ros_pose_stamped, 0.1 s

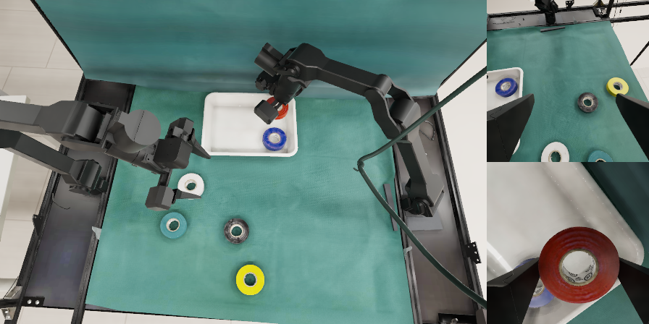R 271 -57 72, 10 13 -99, 79 -62 0, 70. L -37 119 272, -8 -75 -65, -99 12 -2, 86. Camera -242 20 865, 38 2 -93, 6 -100 1
right_pose: {position: {x: 0.2711, y: -0.0570, z: 0.0718}, orientation: {x: -0.897, y: -0.435, z: -0.075, w: 0.038}}
right_gripper: {position: 0.0703}
left_pose: {position: {x: -0.0374, y: 0.1191, z: 0.2723}, orientation: {x: 0.599, y: -0.684, z: 0.282, w: 0.307}}
left_gripper: {position: 0.0860}

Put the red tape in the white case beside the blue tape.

right_pose: {position: {x: 0.2734, y: -0.0559, z: 0.0721}, orientation: {x: -0.898, y: -0.433, z: -0.076, w: 0.038}}
right_gripper: {position: 0.0298}
left_pose: {position: {x: -0.0375, y: 0.1191, z: 0.2722}, orientation: {x: 0.600, y: -0.683, z: 0.281, w: 0.307}}
